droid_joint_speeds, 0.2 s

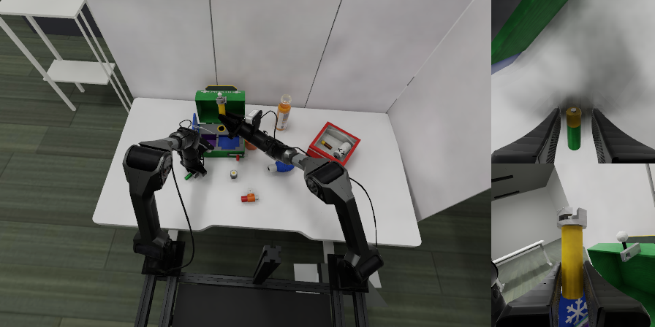R joints 37 139 -94 -32 -54 46, 456 151 210, 45 87 18, 86 -37 -36, 21. L joints -9 112 -63 4 49 26, 319 267 17, -9 6 -99, -61 -79 1, 31. Camera -136 40 961, 48 2 -88, 8 -100 2

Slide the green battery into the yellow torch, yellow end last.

[0.00, 0.00, 0.00, 0.00, 0.00, 0.00, 1.00, 0.01, -0.01, 0.00, 0.00, 0.01, 0.01, 0.70]
